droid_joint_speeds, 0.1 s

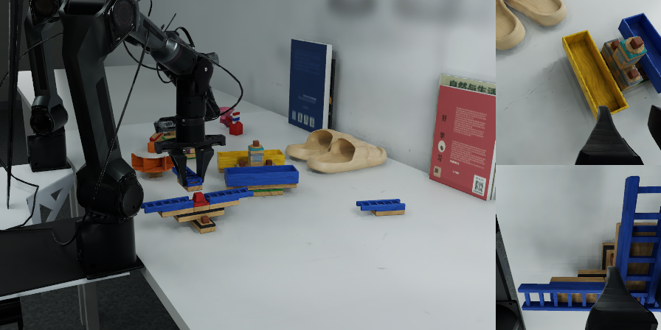R joints 32 83 -49 3 60 -58, 194 -171 82, 1 0 -100, 100 -3 1, 31. L joints -32 88 -61 -19 25 20, 340 51 157, 48 -47 -74, -65 -76 5, 38. Camera -200 -1169 451, 44 84 -30, 89 -46 1

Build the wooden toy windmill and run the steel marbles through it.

[-0.01, 0.06, 0.07, 0.00, -0.12, -0.02, 1.00, 0.00, 0.00, 0.00, 0.00, 0.00, 0.00, 0.62]
